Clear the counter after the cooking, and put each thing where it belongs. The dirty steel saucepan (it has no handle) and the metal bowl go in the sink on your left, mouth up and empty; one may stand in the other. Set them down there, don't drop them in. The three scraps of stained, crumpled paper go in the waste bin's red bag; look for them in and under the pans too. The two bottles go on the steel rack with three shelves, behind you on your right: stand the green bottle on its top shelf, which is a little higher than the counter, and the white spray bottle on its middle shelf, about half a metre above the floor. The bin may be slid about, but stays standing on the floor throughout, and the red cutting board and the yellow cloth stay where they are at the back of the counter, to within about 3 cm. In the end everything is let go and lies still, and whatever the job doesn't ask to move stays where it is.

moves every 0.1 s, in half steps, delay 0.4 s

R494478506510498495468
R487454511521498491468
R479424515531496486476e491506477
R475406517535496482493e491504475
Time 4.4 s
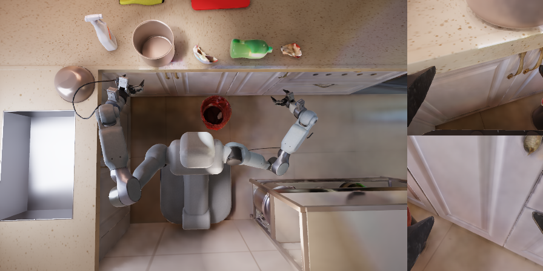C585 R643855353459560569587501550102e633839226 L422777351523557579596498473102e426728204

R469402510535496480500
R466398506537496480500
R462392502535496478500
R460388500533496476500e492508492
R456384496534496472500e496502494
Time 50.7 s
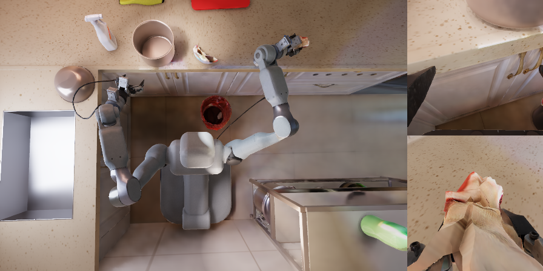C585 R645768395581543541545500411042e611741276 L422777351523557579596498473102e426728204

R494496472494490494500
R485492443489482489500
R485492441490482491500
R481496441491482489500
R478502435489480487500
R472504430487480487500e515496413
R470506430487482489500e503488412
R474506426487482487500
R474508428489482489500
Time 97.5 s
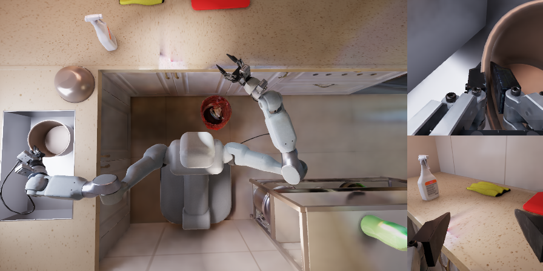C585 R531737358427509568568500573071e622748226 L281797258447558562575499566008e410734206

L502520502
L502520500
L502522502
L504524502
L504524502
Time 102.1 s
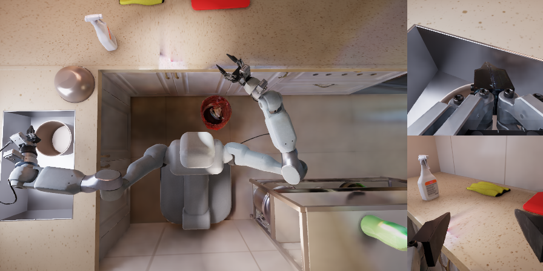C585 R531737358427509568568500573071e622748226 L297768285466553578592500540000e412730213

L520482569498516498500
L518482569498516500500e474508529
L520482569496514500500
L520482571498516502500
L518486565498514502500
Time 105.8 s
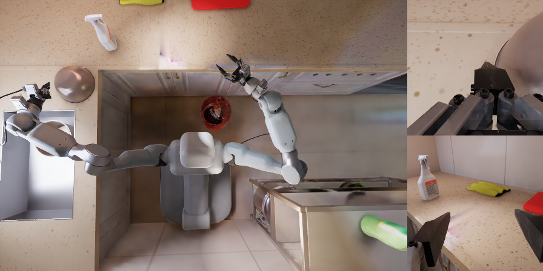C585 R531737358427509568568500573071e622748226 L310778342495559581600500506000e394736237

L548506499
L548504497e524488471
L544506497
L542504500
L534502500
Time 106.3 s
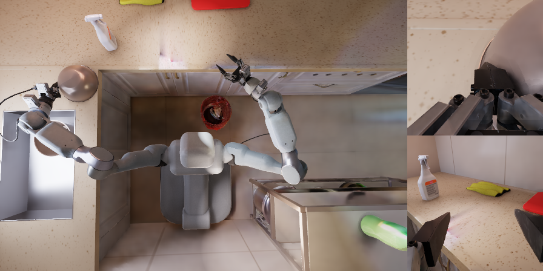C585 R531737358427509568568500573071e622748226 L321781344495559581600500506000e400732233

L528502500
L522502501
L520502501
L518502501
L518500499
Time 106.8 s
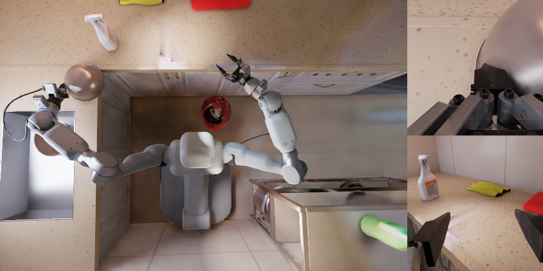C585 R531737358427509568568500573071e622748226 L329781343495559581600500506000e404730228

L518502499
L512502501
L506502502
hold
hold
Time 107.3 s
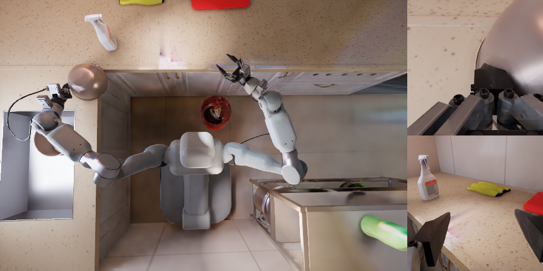C585 R531737358427509568568500573071e622748226 L333781343495559581600500506000e407728226

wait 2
L508500500
L514500501
L516500501
L512500501
L506500500
hold
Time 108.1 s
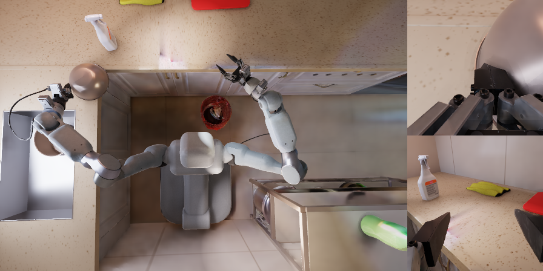C585 R531737358427509568568500573071e622748226 L335781344496559581600499506000e408728226

hold
hold
L492474496
L484450491
L480420471
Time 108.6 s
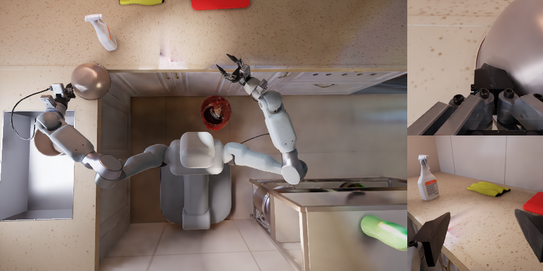C585 R531737358427509568568500573071e622748226 L337781344496559581600499506000e409727225

L483406453
L495410446502498504540
L507424446506498504540
L536456460512498505535
L556478471518498505515e562496433
L573492478518500503500e562504427
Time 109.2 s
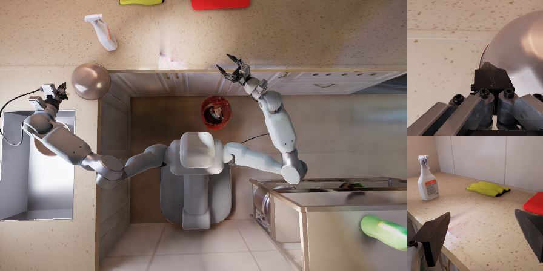C585 R531737358427509568568500573071e622748226 L335766337497559581600499505004e412726224

L573502478516500501500
L577502482518500499500
L577504484518502499500
L577508486518502499500e531542418
L577510486518502499500e521552413
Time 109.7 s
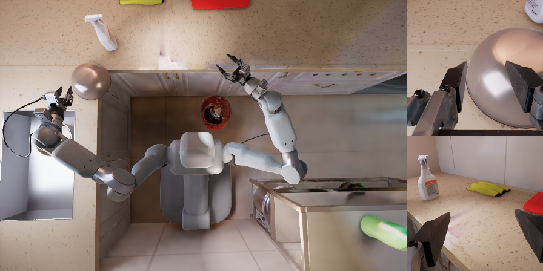C585 R531737358427509568568500573071e622748226 L346756329493548587600503507042e424726210

L581510487518504497500
L579512486520506497500
L575518486520506497500e506572422
L573522486520504495500e497584420
L579520486522506493500
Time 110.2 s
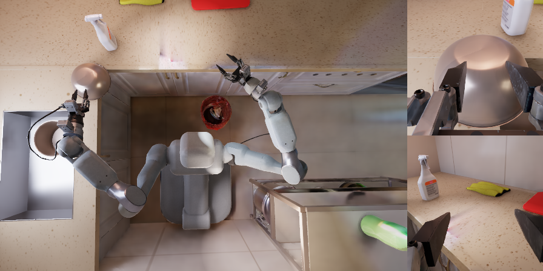C585 R531737358427509568568500573071e622748226 L364756326493533594600502507042e434735191

L579524484523506491500
L571528482523506491500e496600436
L567534482525506489500e482620435
L569532482529508488500
L561540481531510484500
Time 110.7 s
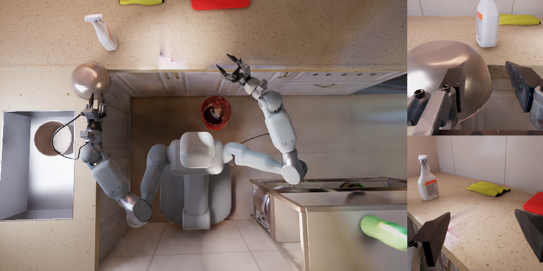C585 R531737358427509568568500573071e622748226 L382760322497515599600497503042e437751174

L551546483533512480500e476620467
L539546488535512478500e459622478
L529540492535514476500
L516542497534514474500
L508542498534512474500
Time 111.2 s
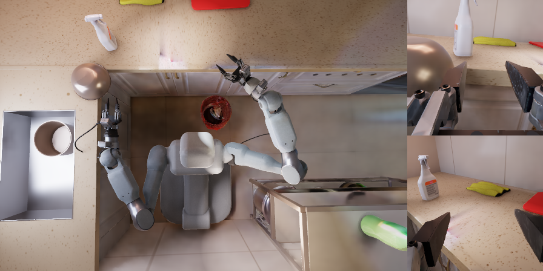C585 R531737358427509568568500573071e622748226 L398769317504488599599487495042e434778162

L504542500532510474500
L500542502532508474500
L494542506532506474500
L492540508532506472500
L487538513532504472500e461644552
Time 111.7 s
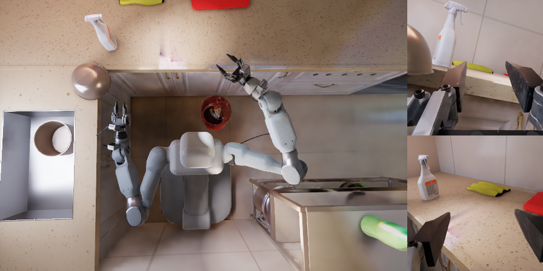C585 R531737358427509568568500573071e622748226 L403777316509459591594474480042e422800161

L483536517532504474500e481662561
L473528520536502474500
L473528524535500476500
L470528530533498478500e508646599
L468524534533496480500e538654608
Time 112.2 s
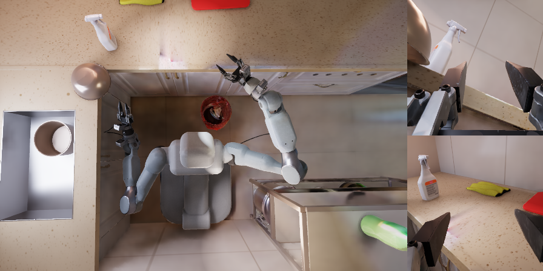C585 R531737358427509568568500573071e622748226 L402785317501434575586463466042e409825172

L458516534537494480500
L460512534535494482500
L472510526521496489500e555584587
L477508521515496491500e570574576
L471504514517492491500
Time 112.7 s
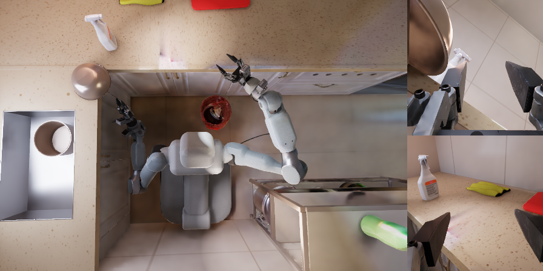C585 R531737358427509568568500573071e622748226 L394790323486415551579459455042e409860194

L475502517516494493500
L481504515514496495500e556542569
L485504513510496495500e571540562
L481502509510496495500
L485500509508496496500
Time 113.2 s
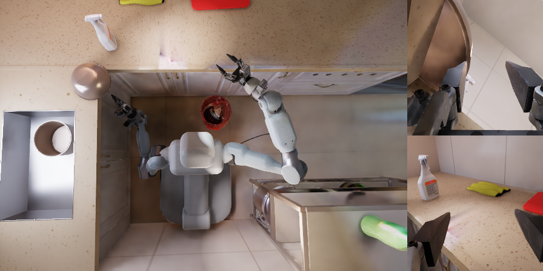C585 R531737358427509568568500573071e622748226 L387791328475409533578461451042e420879216

L487502511508496494500e541518550
L489504511508498494500e549518553
L490502507506498496500
L496502504
hold
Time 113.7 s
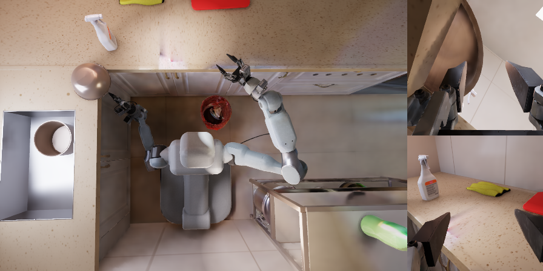C585 R531737358427509568568500573071e622748226 L384791330471407524578463450042e429885229

hold
hold
hold
hold
hold
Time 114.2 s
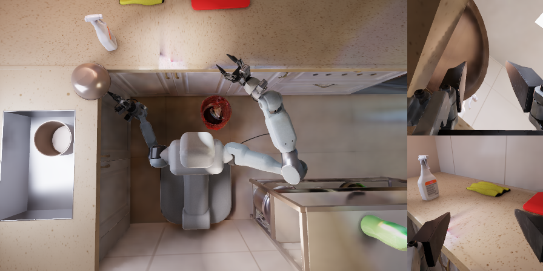C585 R531737358427509568568500573071e622748226 L383792331469407520578463449042e435888235

hold
L492478504
L485458509
L484440507
L484438507e490500537
L488448505e500502536
L488460501
L494478502500500500460
L498488498500500502460
L500496498500500500470
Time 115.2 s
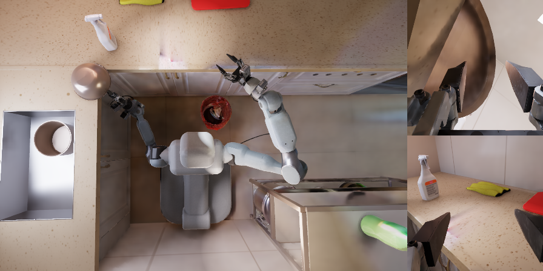C585 R531737358427509568568500573071e622748226 L379782334469407521578463450042e431887240

L500498498500500500490
L496502502
L496502502
L496502502
L496484502
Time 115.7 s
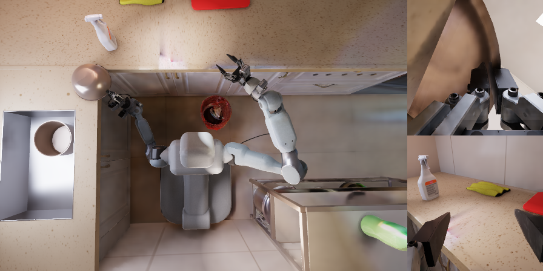C585 R531737358427509568568500573071e622748226 L378777334470407520578463449005e430887243

L496466502
L502440498
L506422496e488496539
L512442493504502504498e498498532
L509470486506500504498
L504492494
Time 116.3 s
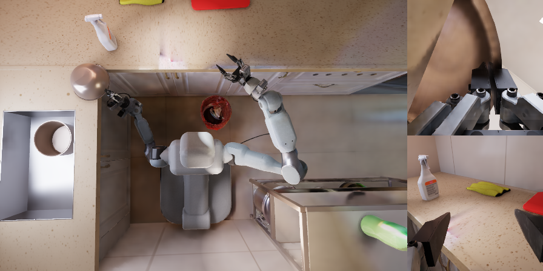C585 R531737358427509568568500573071e622748226 L377774335468408522578461450003e429887244

L506492494
L506492494
L506492494
L506492494
L504494496
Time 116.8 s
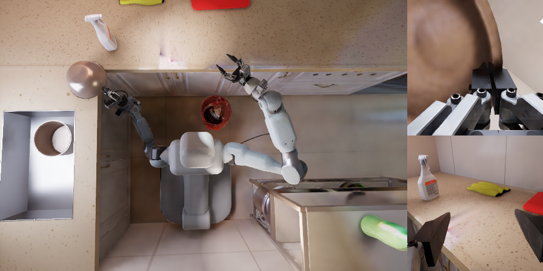C585 R531737358427509568568500573071e622748226 L377766335468408521578462450003e428886249

L502496498
hold
hold
hold
hold
L506476498
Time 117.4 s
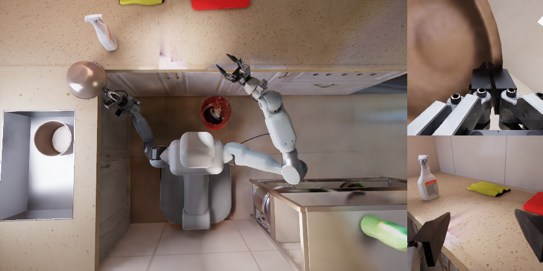C585 R531737358427509568568500573071e622748226 L378765334469407521578463450003e427886249

L510452497
L529446490491496510498
L541454488479490517498
L543468484473486520498e473492446
L543472480473484520498e473490440
L533476480473482520498
L533476478473482524498
L525480475473482524498
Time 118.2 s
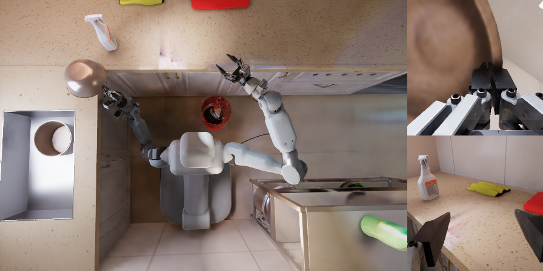C585 R531737358427509568568500573071e622748226 L383756334475408529583464458003e421884246

L522482473473482522498
L518484473473480522498
L516484471475478525498
L508486468475478525498
L502488468475478523498
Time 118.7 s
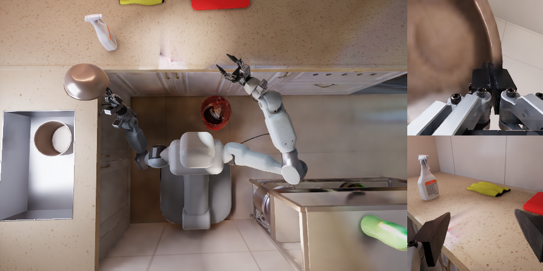C585 R531737358427509568568500573071e622748226 L391750330486414549594473479003e413880231

L498490464475478523498
L496490462473478522498
L492492457473478522498
L493492454475476523498
L485496451475476521498
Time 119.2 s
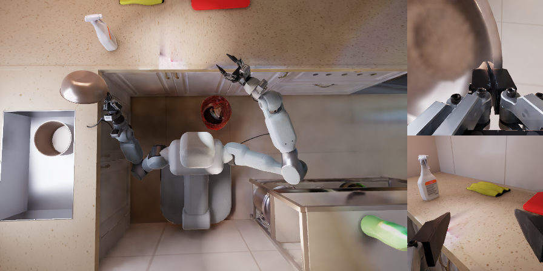C585 R531737358427509568568500573071e622748226 L393748324493426567600491501003e408873217

L481498449473476518498e500460436
L473500446471476516498e503448420
L471504446469476518498
L459504444469474516498
L449504439471474512498e530428404
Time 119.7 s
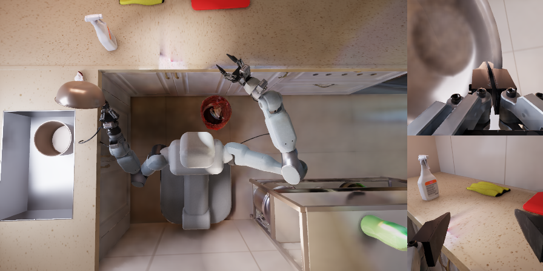C585 R531737358427509568568500573071e622748226 L390747313490445583597513521003e407865203

L447504439471478508498e544412390
L439510444470478506498
L437506446470482504498
L435504446472484502498e553398417
L433502446474486501498e565382414
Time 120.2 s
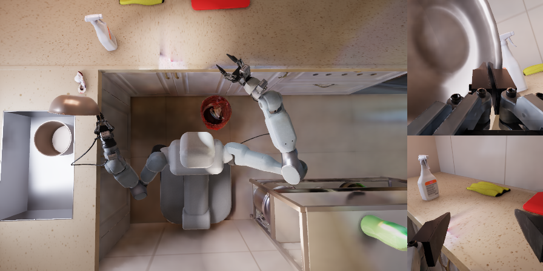C585 R531737358427509568568500573071e622748226 L383750301481465592590531531003e410853186

L429508450470486498498
L431506452472488496498
L431504450474488495498e553380457
L431504450474488495498e562370459
L429510450470488492498
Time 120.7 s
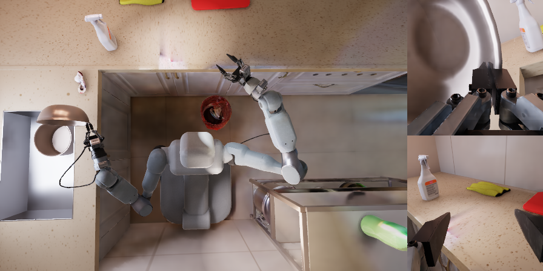C585 R531737358427509568568500573071e622748226 L370753289470490595585542531003e421830167

L431510452473488490498
L431506450474488493498
L435506450474488493498e528390504
L435506448474488491498e527384510
L433510446473486488498
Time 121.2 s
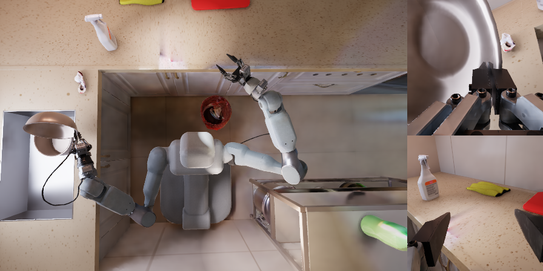C585 R531737358427509568568500573071e622748226 L353757277463518591586544527003e431801159

L433510448473488488498
L437510446473486488498
L437510446473486488498
L441510445473484488498e506402542
L441510445473484490498e505402548
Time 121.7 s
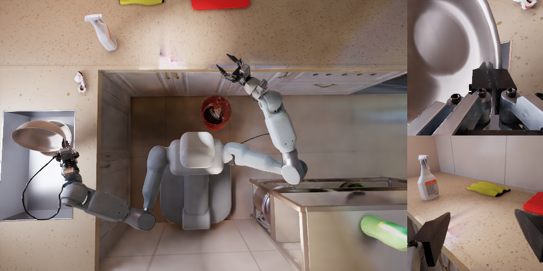C585 R531737358427509568568500573071e622748226 L341760266459540582587543523003e434780161

L443510441469482490498
L443510439469482488498
L447508439469480490498
L450508435469480490498e496418572
L454506435469480490498e495416580
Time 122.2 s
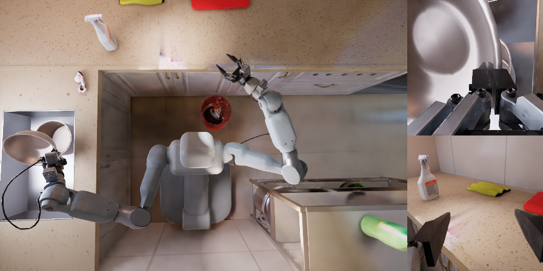C585 R531737358427509568568500573071e622748226 L328764253456563565589539523003e433758171

L452506431466478492498
L456506431464476492498
L460504434464478492498
L461504438464478492498e478444599
L463504438466478492498e476448605
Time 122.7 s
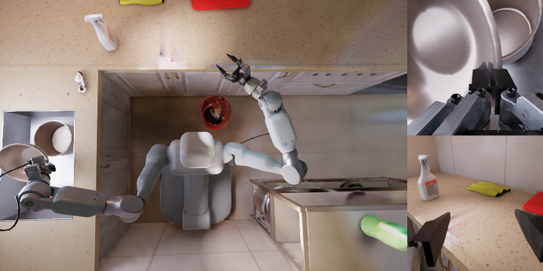C585 R531737358427509568568500573071e622748226 L316769238456582538590536526003e430739187

L468504434462478492498
L469504438462478492498
L478526461474486497498
L489550479488492501498e506484536
L499556488494496500498e514484529
